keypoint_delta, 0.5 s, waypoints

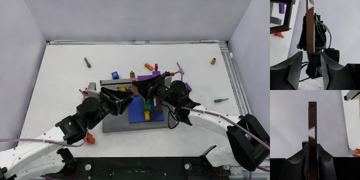R 3 712 459, -78 9 61, -4 98 -20, 14. L -27 694 390, 60 20 77, 8 -98 20, 35. Camera 954, 0 86 52, 100 0 0

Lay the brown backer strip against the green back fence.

R500500500499514497501486503 L508503510500504500499504499
